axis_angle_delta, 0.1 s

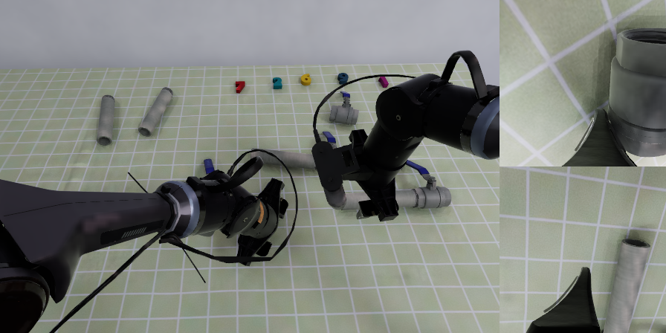R 324 -137 100, 15 3 -99, 98 13 15, 69. L 304 6 24, 28 -29 -91, 81 -44 39, 47. Camera 32 38 551, 62 0 -78, -2 -100 -2

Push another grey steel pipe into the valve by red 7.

right position: 0.0 0.0 0.0; gripper: 7.0
left position: 0.1 0.0 0.4; gripper: 5.5
